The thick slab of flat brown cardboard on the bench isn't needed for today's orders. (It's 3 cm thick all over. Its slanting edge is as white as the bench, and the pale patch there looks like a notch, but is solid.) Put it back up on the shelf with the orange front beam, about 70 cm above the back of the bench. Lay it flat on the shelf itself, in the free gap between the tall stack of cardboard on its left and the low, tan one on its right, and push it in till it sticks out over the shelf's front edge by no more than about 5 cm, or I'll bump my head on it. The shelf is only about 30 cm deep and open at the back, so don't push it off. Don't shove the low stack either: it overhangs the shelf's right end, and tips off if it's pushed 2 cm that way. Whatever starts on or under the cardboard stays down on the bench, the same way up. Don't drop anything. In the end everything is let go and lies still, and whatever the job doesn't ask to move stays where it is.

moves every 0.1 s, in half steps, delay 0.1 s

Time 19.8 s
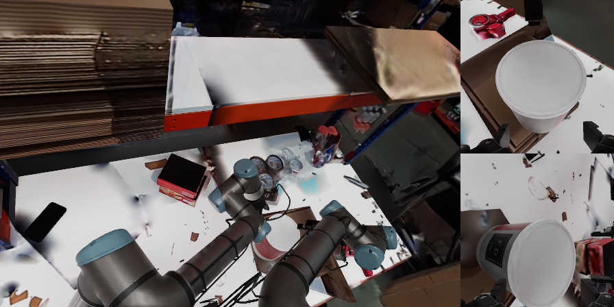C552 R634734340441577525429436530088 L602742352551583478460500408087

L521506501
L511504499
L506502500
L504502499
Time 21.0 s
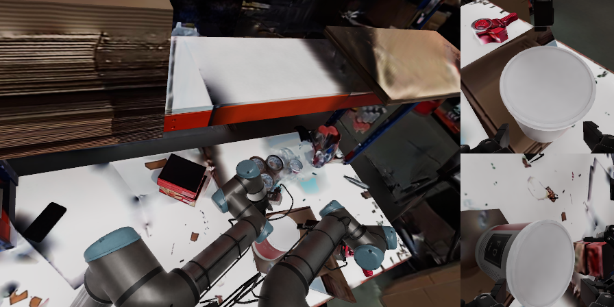C552 R634734340441577525429436530088 L605743352553582477461500408087

R489554496 L501562492
R484568497 L504572489
R482576498 L509576486
R479566499 L513560487
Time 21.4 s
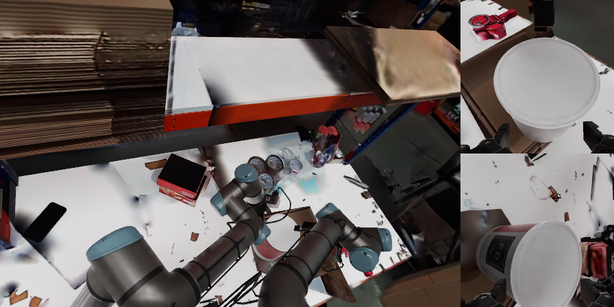C552 R632739339441577525429436530088 L605749351553582477460500408087

R478552503 L514544488
R484534503499500502485 L511528491
R489520503499500502485 L508516496
R493512502500500500485 L505508497
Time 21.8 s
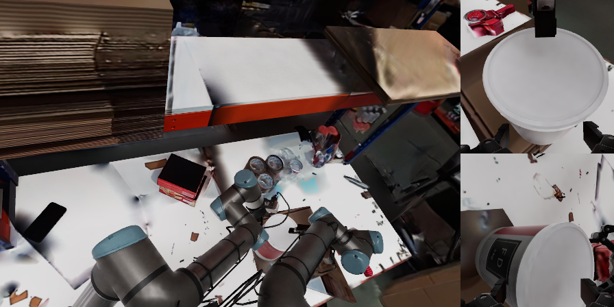C552 R630746340441577525429436530088 L607755350553582477460500408087

R497506501 L502504501
R497504501500502500490
R500502500
hold
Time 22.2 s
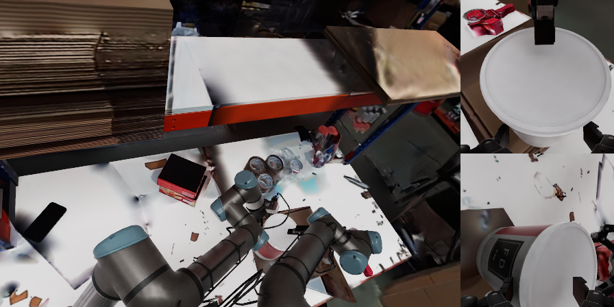C552 R630747340442577525429436530073 L607756350553582477461500408088

hold
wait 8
R498500499499500502494
R498500499499500502494
R498500499499500502494
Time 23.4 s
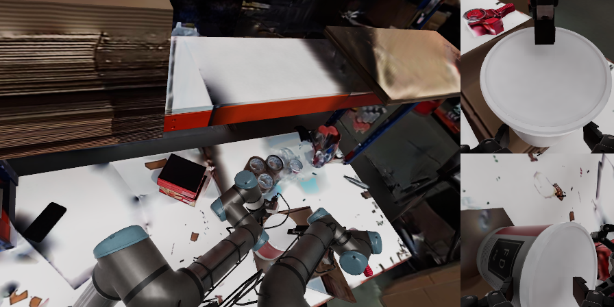C552 R630747340442577526429436530073 L607756350553582477461500408088

hold
R500498500
R506496496
R503496497
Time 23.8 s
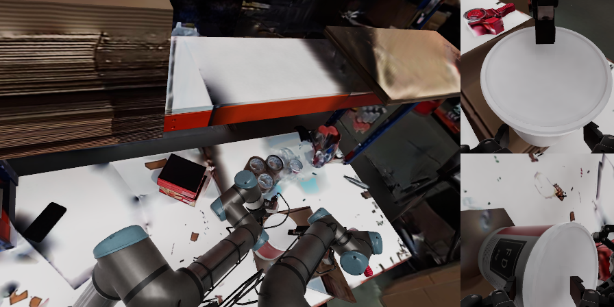C552 R631747339442577525429436530067 L607756350553582477461500408088

R503496497
R503496499
R503496499
R503498499
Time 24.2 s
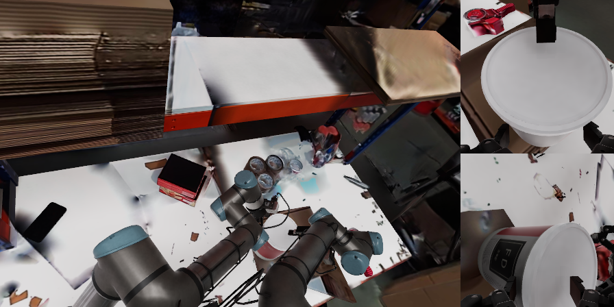C552 R631747339441577525429436530067 L607756350553582477461500408088

hold
R502496501 L500496500
R502492501 L500494500
R502488501 L500488500
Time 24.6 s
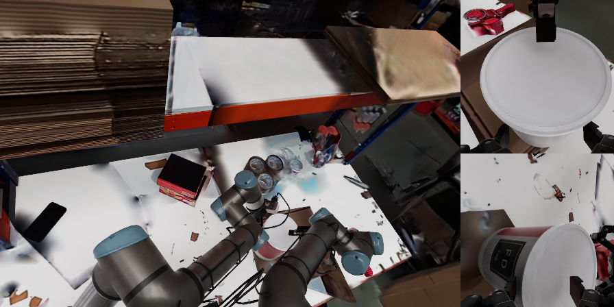C552 R631746339441577525430436530067 L607756350553582477461500408088

R500484500 L500484500
R500484500 L500480500
R500484500 L498480499
R500486500 L498484499
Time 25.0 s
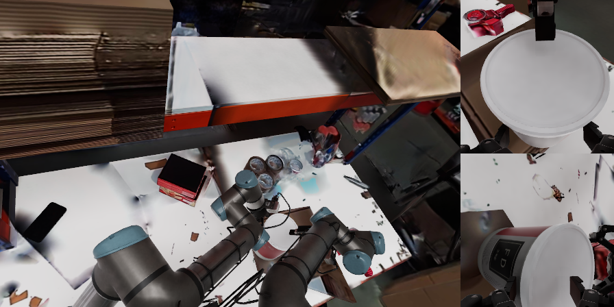C552 R631745339441576525430436530067 L607755350553582477460500408088

R500490500 L498488499
R500494500 L498492499
R498496499 L499494502
R497496501 L499496502
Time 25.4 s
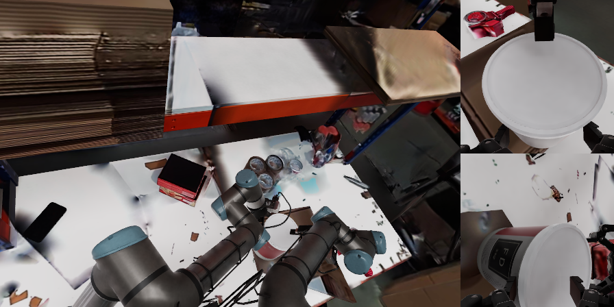C552 R631744339441576525430436530067 L607753349553582477460500408088

hold
hold
hold
hold
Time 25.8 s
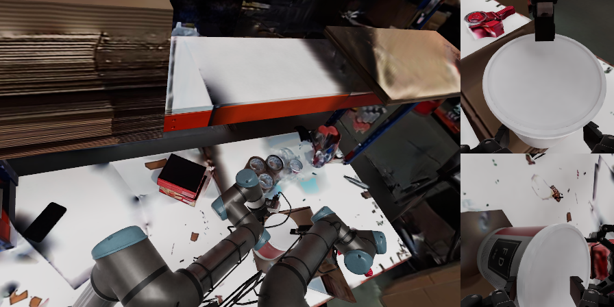C552 R631743339441577525430436530067 L607753349553582477460500408088

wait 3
R501508498498500499509 L500506500
R501514498498500499509 L500512500
R503518499500500500509 L500518500
R503524499500500500509 L498524499
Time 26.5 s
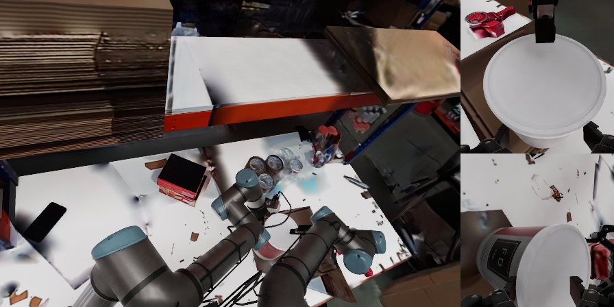C552 R631744339441577525429436530070 L607753350553582478461501408088

R502520501500500500505 L499524497
R502514501 L499522497
R500510500 L499516497
R501506498 L501512498
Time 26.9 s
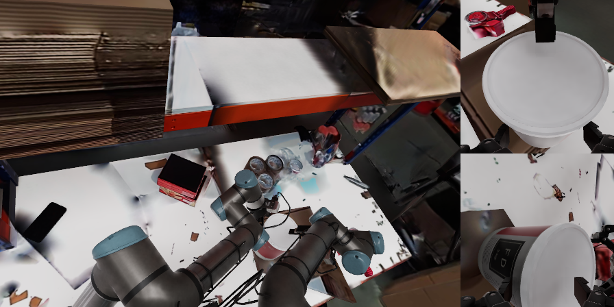C552 R631746339441577525429436530076 L607754350553582478461501408088

R501504498 L501510498
L501510498
L501506498
L501504498
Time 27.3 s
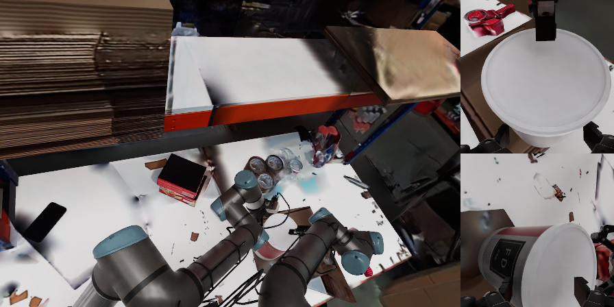C552 R631746339441577525429436530075 L607756350553582478461500408088

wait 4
R497502501
R495506503
R494506504
R492504504
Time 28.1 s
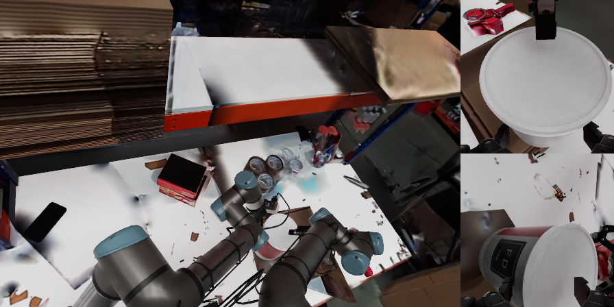C552 R631747339441577525429436530075 L607756350553582477461500408088

R492502504
R492500504
R492498504
R492498504
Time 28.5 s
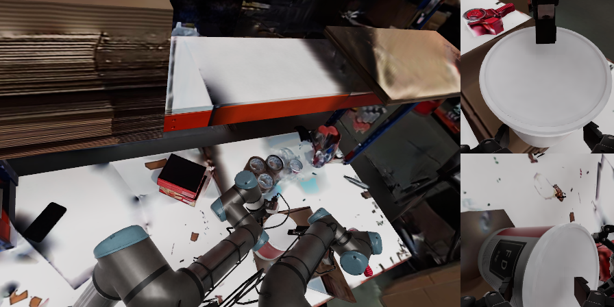C552 R630747339441577525429436530075 L607756350553582477461500408088

R492498504
R494498504
R494496504
R497496503
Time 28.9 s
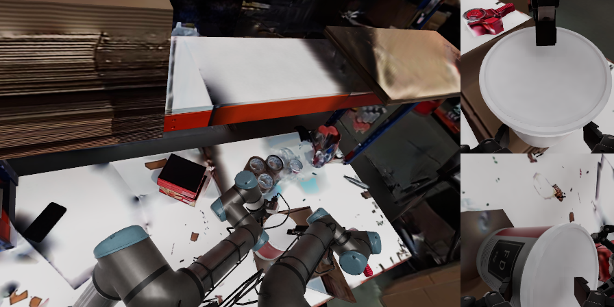C552 R629747340441577525429436530076 L607756349553582477461500408088

R497496503
R497496501
R497496501
R497496501
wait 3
R497498503
R497500503
R495500503
R495500503
R495496503 L500498500
R495494503 L500494500
R495490503 L500492500
R496488501 L500488500
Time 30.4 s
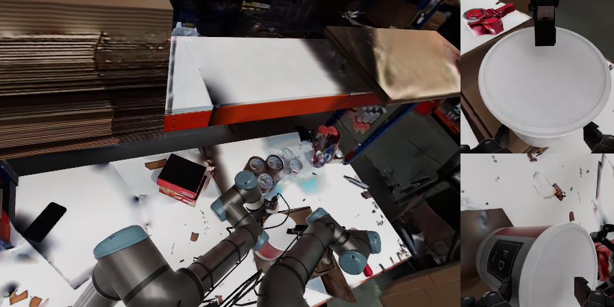C552 R629747340442577525429436530076 L607756350553582477461500408088

R497486501 L502484501
R497484501 L502482501
R497484501 L502482501
R499484502 L504482501
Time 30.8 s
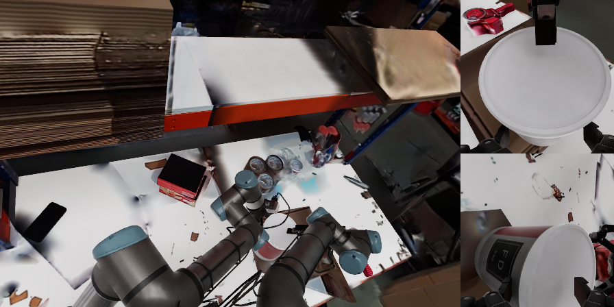C552 R629746340441577525429436530076 L607755350552582477461500408088

R499486502 L504484501
R499490502 L504486501
R499492502 L504488499
R499494502 L503490499
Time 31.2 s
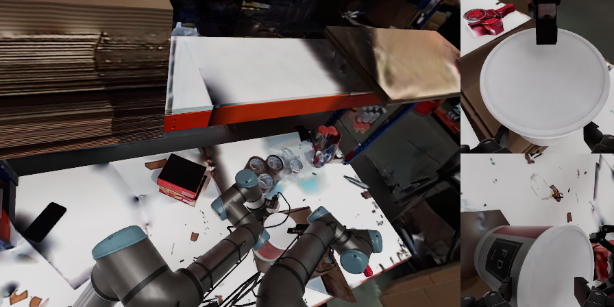C552 R629745340441577525429436530076 L607754350552582477461500408088

R499494502 L503492499
R499496502 L503492499
R499496502 L503494499
R499496502 L503494499
R499496502 L503494499
R499496502 L503494499
R499496502 L503494499
R499496502 L503494499
R499496502 L503494499
R499496502 L503496499
R499496502 L503496499
R499496502 L503496499
R499496504 L503496499
R496496505 L503496499
R496496505 L504496499
R494496504 L503496499
R494496504 L504496499
R492496504 L504494499
R492494504 L504492499
R492492504 L505490497
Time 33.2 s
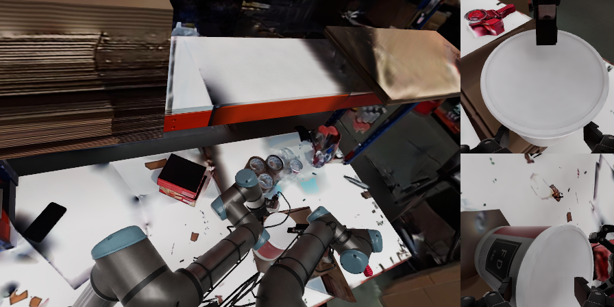C552 R629744340442577525429436530076 L606754350552582477461500408088

R494488504 L505486497
R495486503 L505482497
R495482503 L505478497
R495480503 L507476498
R497482503 L507476498
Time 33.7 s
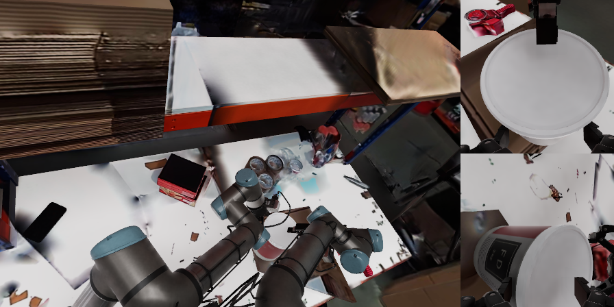C552 R628743340442577525429436531076 L606753350552582477461499408088

R497482503 L507478498
R497486503 L507482498
R497490503 L507484498
R495492503 L507488498
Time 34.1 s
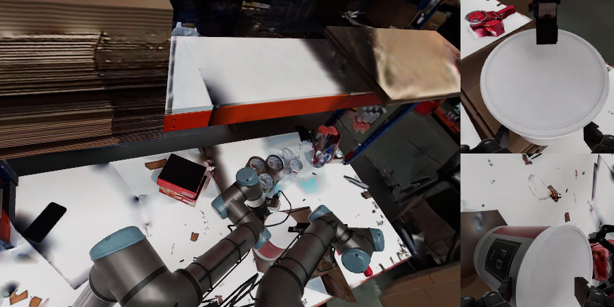C552 R628742340442577525429436531076 L606751350552582477461499408088

R495494503 L507488498
R495494503 L507490498
R495494503 L507490498
R497496503 L507490498
R497496503 L507490498
R497496503 L507490498
R495496503 L507492498
R495496503 L505492497
R495496503 L505492497
R495496503 L505492497
R495496503 L505492497
R489496503 L501492498
R484496503 L495492496
R466496501 L477492494
R451498501 L462492494
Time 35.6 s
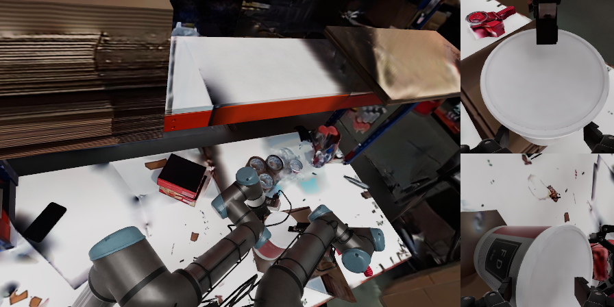C552 R628741340442577525429437530076 L605751350552582477461500408088

R433496499 L444492492
R421496497 L433492493
R415496497 L425492492
R408496497 L421492491
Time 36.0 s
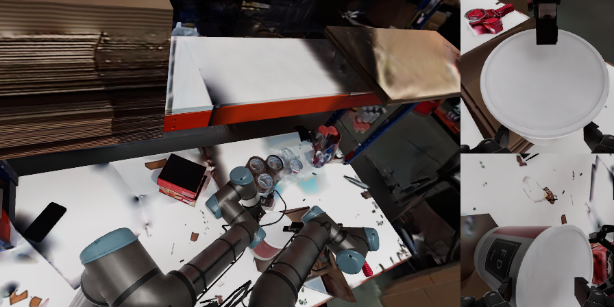C552 R620741339442577525429437531076 L598751349552582478461500408088

R406496497 L416492492
R406494497 L416490492
R404494496 L415490491
R404494496 L415492489
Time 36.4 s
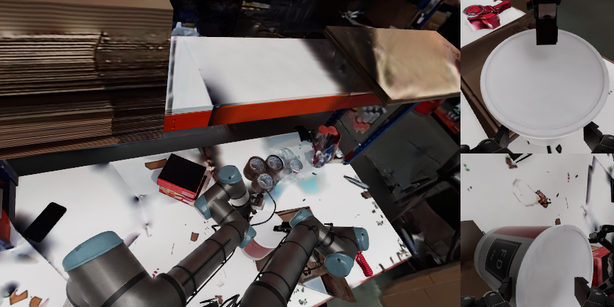C552 R610741339442577525429437530076 L587750349552582478461500408088

R404496496 L415492489
R404496496 L415492489
R406496497 L415494489
R406496497 L417494490
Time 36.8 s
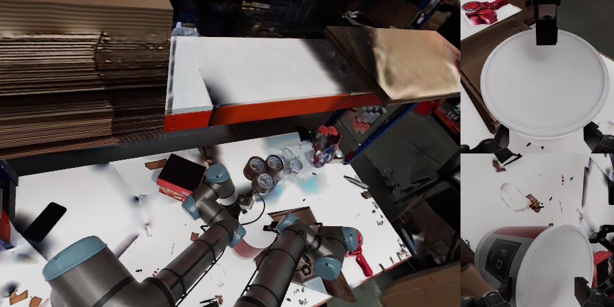C552 R599741338442577525429437531076 L577750348552582478461500408088

R415506497 L425504490
R425516498 L435514491
R444530498 L454528493
R462542500 L473540493
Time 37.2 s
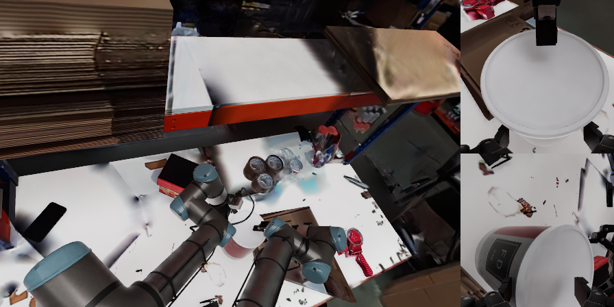C552 R590742337442577525429437531076 L568751347552582478461500408088

R476548503 L487546496
R487552502 L497550497
R491544503 L501546496
R492536504 L503538497
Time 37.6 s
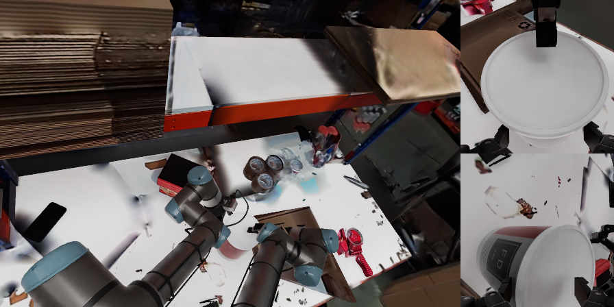C552 R587748337442577525429437531076 L565757347552582478461500408088

R495524503 L505528497
R495516503 L505520497
R495512503 L505514497
R495508503 L505510497
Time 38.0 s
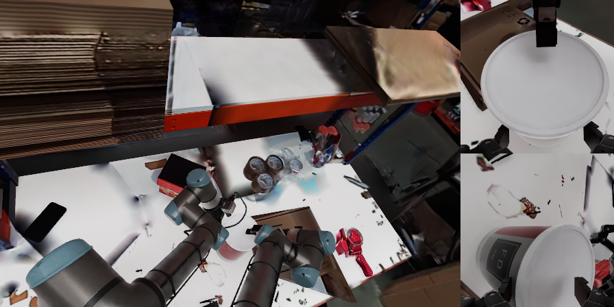C552 R587751337442577525429437531076 L565760347552582478461500408088

R495506503 L505506497
R494502504 L505504497
R494500504 L505502497
R496500505 L505500497
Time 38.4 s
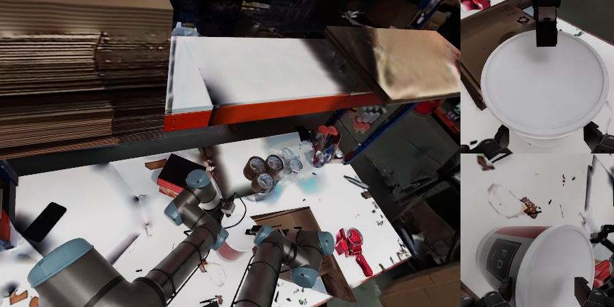C552 R587752337442577525429437531076 L565761347552582478461500408088

R497498503 L506500496
R497498503 L506500496
R497498503 L506500496
R495498503 L506500496
R495498503 L506500496
R495498503 L506500496
R497498503 L506500496
R497498503 L506500496
R497498503 L506500496
R497498503501500503512 L506500496
R497498503501500503512 L506500496
R495498503499500502512 L506500496
